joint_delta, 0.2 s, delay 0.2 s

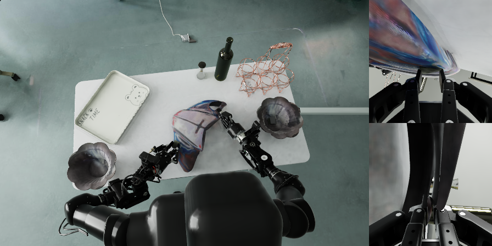R joints 17 -10 47 55 -54 6 22, 479 -149 66, 86 47 -20, 19 6 98, 10. L joints -18 34 -12 -102 116 17 20, 320 89 77, 70 -57 -42, 48 82 -31, 33. Camera 74 49 1166, 31 -1 -95, -8 -100 -1

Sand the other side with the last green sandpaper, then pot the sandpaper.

R498499496497500501491490 L500499500505499501496467
